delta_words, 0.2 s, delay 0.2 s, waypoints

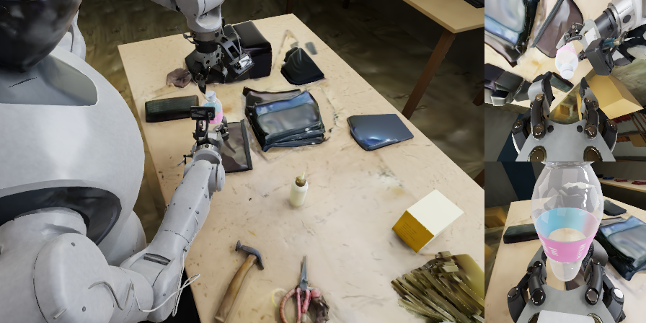R -95 702 736, 3 10 99, 100 0 -3, 69. L -92 551 728, 0 100 0, -61 0 -79, 48. Camera 831, 0 78 63, 100 0 0

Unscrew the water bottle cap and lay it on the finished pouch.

R right 2 tipaway 0 close 19 L down 20 tipaway 0 close 1
